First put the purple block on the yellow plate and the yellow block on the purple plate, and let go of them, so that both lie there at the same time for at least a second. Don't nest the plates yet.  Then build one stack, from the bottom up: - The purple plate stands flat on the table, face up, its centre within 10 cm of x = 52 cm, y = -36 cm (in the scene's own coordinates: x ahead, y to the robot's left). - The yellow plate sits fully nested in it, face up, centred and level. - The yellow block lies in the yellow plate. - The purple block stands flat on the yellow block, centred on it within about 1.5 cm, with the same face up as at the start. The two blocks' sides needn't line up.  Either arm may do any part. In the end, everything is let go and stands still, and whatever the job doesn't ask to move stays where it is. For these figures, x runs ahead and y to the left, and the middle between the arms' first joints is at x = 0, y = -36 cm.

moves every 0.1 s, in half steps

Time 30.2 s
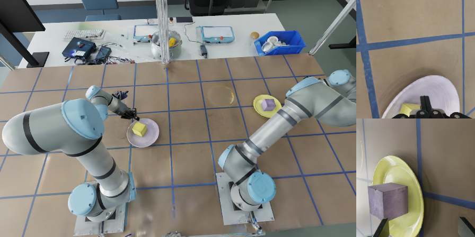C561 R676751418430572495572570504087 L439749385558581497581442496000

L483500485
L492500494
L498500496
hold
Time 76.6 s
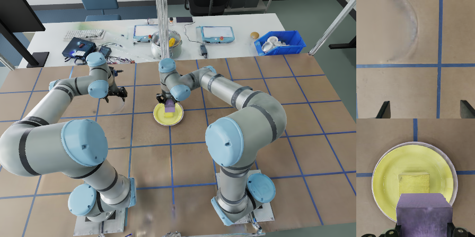C561 R487729398500600500600500506051 L411721399500600500600500507087

R474502494 L490496499
R484502497 L496498500
R490500497
R496500498
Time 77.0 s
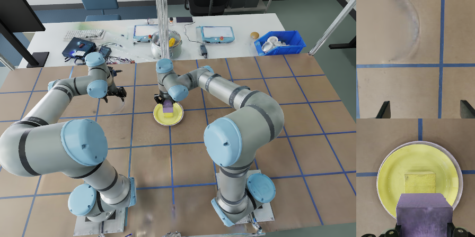C561 R485729397500600500600500506051 L410721399500600500600500507087

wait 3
R497508512
R497516524
R496532536
R498546542
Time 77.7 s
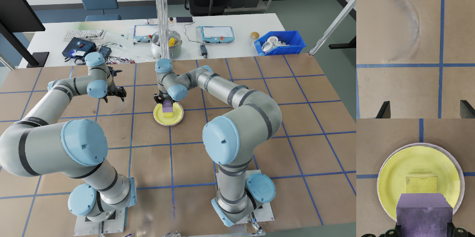C561 R484731399500600500600500506051 L410721398500600500600500507087

R500548538
R500548528
R501538518
R501530510
